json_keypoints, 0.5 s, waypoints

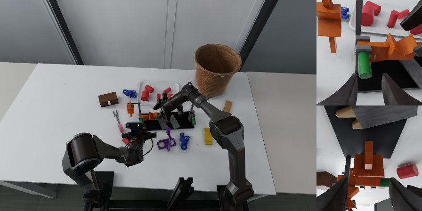R 373 50 103, -8 66 -75, -99 -14 -2, 52. L 291 122 93, 87 -2 -49, 3 -100 9, 31. Camera -141 24 937, 56 2 -83, 6 -100 2
{"right": {"points": [382.4, -29.1, 192.5, 408.7, 55.1, 103.7, 337.6, 45.1, 102.2]}, "left": {"points": [186.2, 124.2, 151.8, 291.3, 96.4, 95.0, 289.8, 147.3, 90.2]}}

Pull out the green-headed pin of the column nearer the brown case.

{"right": {"points": [382.4, -29.1, 192.5, 408.7, 55.2, 103.7, 337.5, 45.1, 102.2]}, "left": {"points": [182.6, 120.4, 147.5, 289.8, 101.0, 91.0, 283.0, 151.6, 84.2]}}
